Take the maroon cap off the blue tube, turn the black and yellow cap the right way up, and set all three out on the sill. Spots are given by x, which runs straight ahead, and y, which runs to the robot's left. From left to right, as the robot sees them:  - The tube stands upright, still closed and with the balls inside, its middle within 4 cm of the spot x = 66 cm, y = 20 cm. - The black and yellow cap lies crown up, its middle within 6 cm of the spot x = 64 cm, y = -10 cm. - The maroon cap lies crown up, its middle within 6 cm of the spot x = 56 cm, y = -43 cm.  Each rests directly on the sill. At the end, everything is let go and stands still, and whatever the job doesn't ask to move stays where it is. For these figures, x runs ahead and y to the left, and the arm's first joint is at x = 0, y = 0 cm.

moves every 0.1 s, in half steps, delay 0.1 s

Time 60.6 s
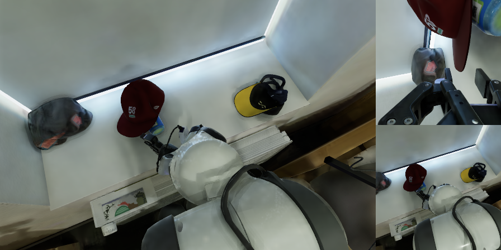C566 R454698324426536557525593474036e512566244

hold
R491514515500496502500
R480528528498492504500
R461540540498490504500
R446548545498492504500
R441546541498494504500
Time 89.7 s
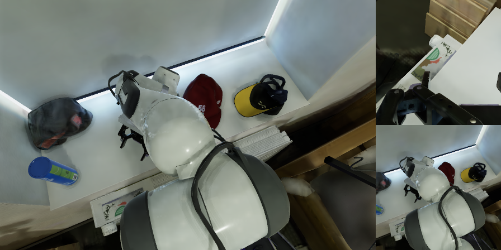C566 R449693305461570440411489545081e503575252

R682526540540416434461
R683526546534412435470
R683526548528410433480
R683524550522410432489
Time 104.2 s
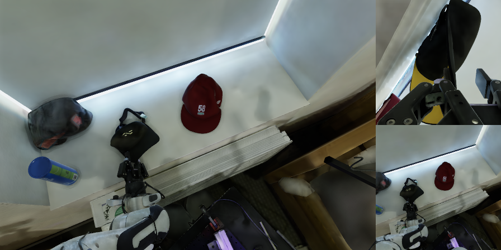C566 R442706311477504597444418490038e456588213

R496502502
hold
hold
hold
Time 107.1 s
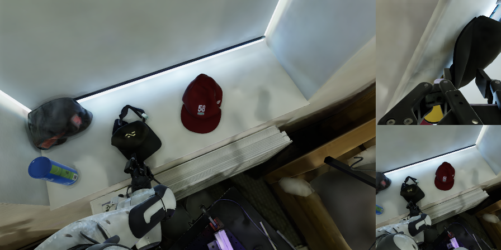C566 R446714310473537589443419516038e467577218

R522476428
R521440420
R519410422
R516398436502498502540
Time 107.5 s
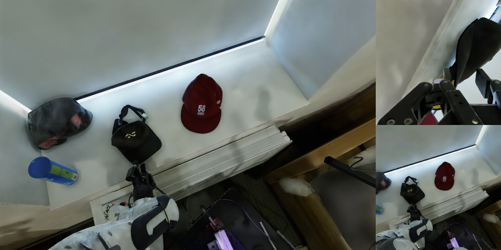C566 R449711300473537589442420516038e472572215

R518398450500498502540
R517424466500500504540
R514452479500500502539
R509476487500500502530
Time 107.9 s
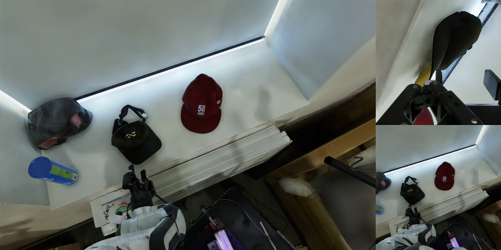C566 R450700295472536589443420515062e484563212

R505490493500500500521
R502496498500500500512
hold
hold
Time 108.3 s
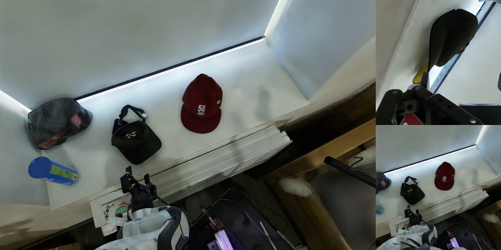C566 R451698294472536589443419515088e488561212

hold
hold
hold
hold
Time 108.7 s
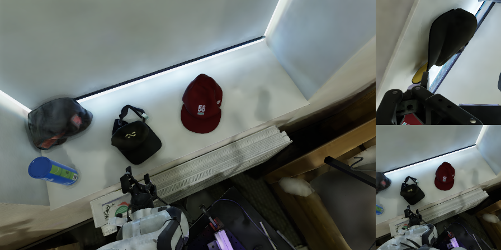C566 R451698294472536589443419515088e488561212

hold
hold
hold
hold
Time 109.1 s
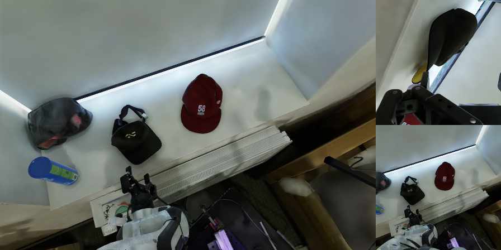C566 R451698294472536589443419515088e488561212

hold
hold
hold
hold
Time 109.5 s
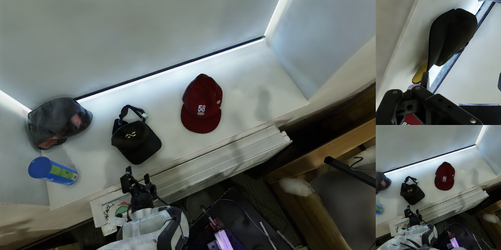C566 R451698294472536589443419515088e488561212

hold
hold
hold
hold
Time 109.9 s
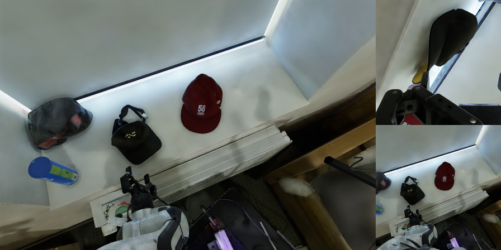C566 R451698294472536589443419515088e488561212

done
